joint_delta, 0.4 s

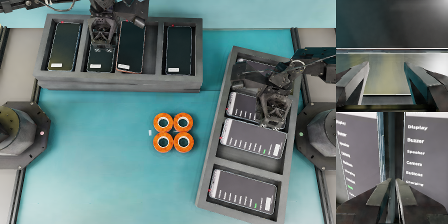R joints -26 -14 50 24 59 -25, 35 -239 83, -32 11 -94, 91 -24 -33, 3. L joints 42 11 11 0 68 45, 262 174 113, -1 0 -100, -100 3 1, 38. Camera -136 5 694, 29 1 -96, 0 -100 -1

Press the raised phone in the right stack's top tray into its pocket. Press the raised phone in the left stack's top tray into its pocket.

R506504507498497504499 L500500500500500500499
